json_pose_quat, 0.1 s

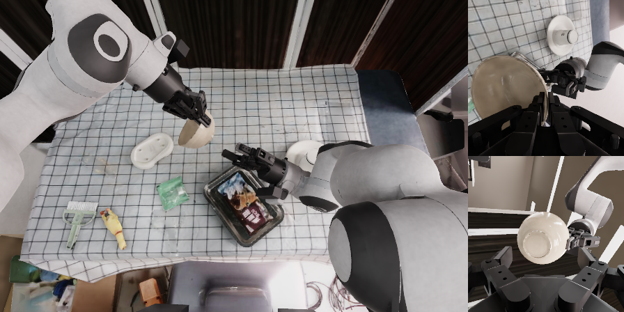R 499 3 250, 23 85 48, -20 -44 88, 85. L 532 68 345, -17 -55 -82, -20 -79 58, 5. Camera 214 -24 861, 40 3 -92, 3 -100 -2
{"right": {"position": [0.499, 0.003, 0.250], "rotation": [0.146, 0.046, 0.510, 0.847], "gripper": 0.085}, "left": {"position": [0.532, 0.068, 0.345], "rotation": [0.298, 0.945, -0.123, -0.053], "gripper": 0.005}}

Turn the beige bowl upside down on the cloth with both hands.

{"right": {"position": [0.501, 0.007, 0.253], "rotation": [0.132, 0.062, 0.472, 0.870]}, "left": {"position": [0.516, 0.056, 0.361], "rotation": [0.322, 0.935, -0.143, -0.050], "gripper": 0.000}}
